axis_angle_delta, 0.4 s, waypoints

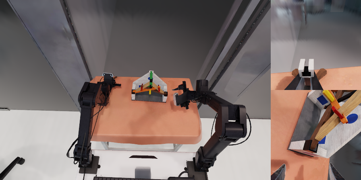R 388 -198 131, 43 66 -62, 71 18 69, 60. L 587 235 41, 98 -10 -19, -10 -100 0, 9. Camera -172 36 991, 57 2 -82, 3 -100 0

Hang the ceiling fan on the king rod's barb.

right position: 0.0 0.0 0.0; rotation: -0.10 -0.99 0.14 0.1; gripper: 6.0
left position: -0.3 -0.1 1.0; rotation: 0.11 0.99 0.03 0.6; gripper: 0.0
